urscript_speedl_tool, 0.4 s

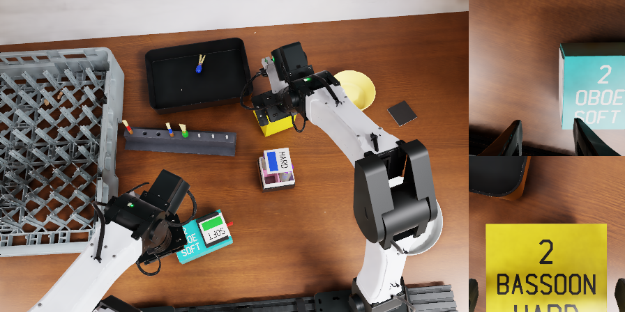R 92 824 450, -16 91 39, 92 0 38, 92. L -156 823 119, -1 100 -1, 92 2 39, 36. Camera 915, -1 93 36, 100 1 0

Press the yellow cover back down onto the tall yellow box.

speedl(in_tool([0.001, 0.000, 0.026, 0.00, 0.00, 0.00]), a=5) # right
rq_move(0) # right
speedl(in_tool([0.000, 0.000, 0.000, 0.00, 0.00, 0.00]), a=5) # left
rq_move(161) # left
